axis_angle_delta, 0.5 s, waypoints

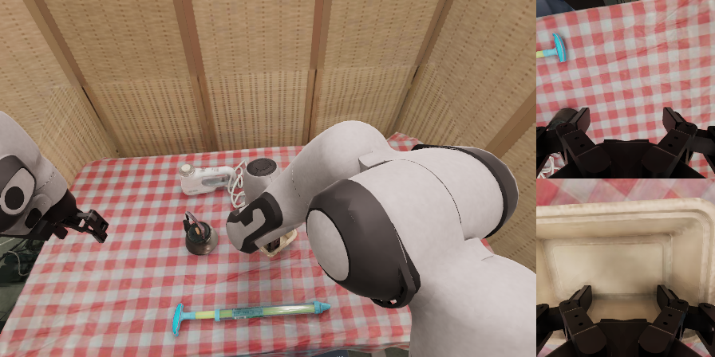R 489 -9 15, -1 1 -100, -78 -63 0, 75. L 360 383 252, 0 0 -100, 10 100 0, 85. Camera 39 -28 834, 65 0 -76, 1 -100 0

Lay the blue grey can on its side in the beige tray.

right position: -0.1 -0.1 4.2; rotation: -0.29 -0.50 -0.81 1.4; gripper: 7.5
left position: 0.0 0.0 0.0; gripper: 8.5
